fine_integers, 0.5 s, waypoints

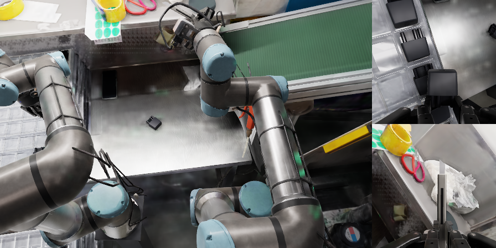R 461 -31 507, 91 19 -37, 41 -52 75, 13. L 285 464 217, -9 -27 -96, -18 -94 28, 36. Camera -324 -17 1190, 52 1 -85, 1 -100 0
46132,-3101,50689,19412,12494,14618,1250,28482,46381,21654,28450,-2779,-910,3612

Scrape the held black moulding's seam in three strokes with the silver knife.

46133,-3101,50696,19405,12482,14624,24,27437,57540,22831,31310,2232,-25,0
